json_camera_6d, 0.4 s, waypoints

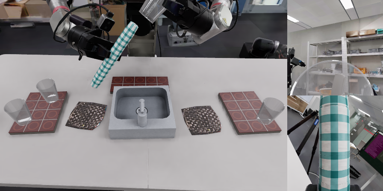R -97 -118 575, 71 45 -54, -60 -3 -80, 32. L 45 -262 522, -78 -11 -61, -43 -63 65, 66. Camera 600, 0 -72 -69
{"right": {"position": [-0.097, -0.118, 0.575], "rotation": [0.381, -0.891, -0.249, -0.597, -0.032, -0.801], "gripper": 0.032}, "left": {"position": [0.045, -0.262, 0.522], "rotation": [0.453, -0.773, -0.444, -0.426, -0.625, 0.654], "gripper": 0.066}}

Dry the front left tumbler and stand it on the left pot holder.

{"right": {"position": [-0.058, -0.106, 0.676], "rotation": [0.558, -0.737, -0.383, -0.499, 0.071, -0.864], "gripper": 0.000}, "left": {"position": [0.045, -0.262, 0.523], "rotation": [0.453, -0.773, -0.444, -0.426, -0.625, 0.654], "gripper": 0.024}}
